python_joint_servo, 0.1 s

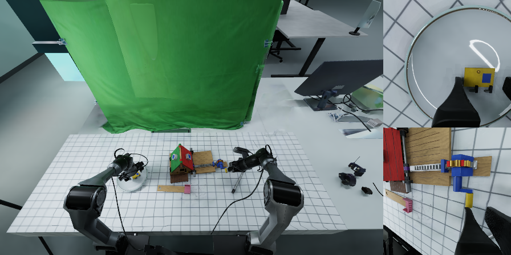R joints -11 105 -63 34 54 -39, 342 -249 77, 11 51 -85, 12 -86 -50, 24. L joints -1 99 -53 11 40 -51, 326 309 34, 15 9 -98, 67 -74 3, 61. Camera -58 -43 899, 65 2 -76, 2 -100 -1
right.servo_j([-0.199, 1.837, -1.091, 0.599, 0.936, -0.673])
right.gripper.move(0.024)
left.servo_j([-0.024, 1.729, -0.929, 0.186, 0.694, -0.891])
left.gripper.move(0.061)

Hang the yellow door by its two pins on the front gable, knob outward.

left.servo_j([-0.022, 1.762, -0.914, 0.190, 0.653, -0.894])
left.gripper.move(0.060)
